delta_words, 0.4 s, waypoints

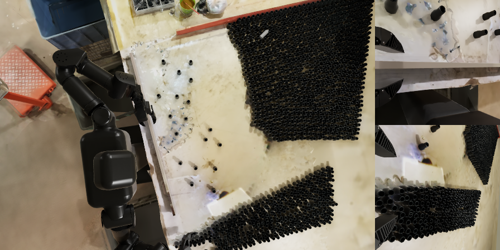R 84 1334 -528, 71 58 40, 49 0 -87, 94. L -214 1435 78, 16 80 -58, -97 0 -26, 47. Camera 1476, 0 100 5, 100 0 0

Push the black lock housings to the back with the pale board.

L down 1 tipaway 0 close 5
